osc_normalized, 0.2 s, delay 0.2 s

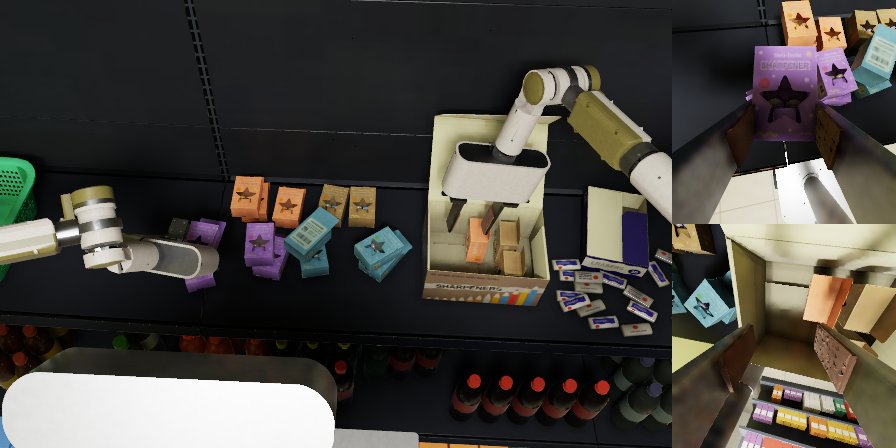R 593 -279 136, -11 17 -98, 8 -98 -18, 56. L 519 191 119, 54 -14 -83, -18 -98 5, 45. Camera -61 -82 1083, 56 3 -83, 5 -100 0

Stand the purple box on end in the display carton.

[-0.041, 0.163, 0.187, 0.321, 0.047, 0.159, -0.33, 0.000, 0.000, 0.000, 0.000, 0.000, 0.000, -0.01]
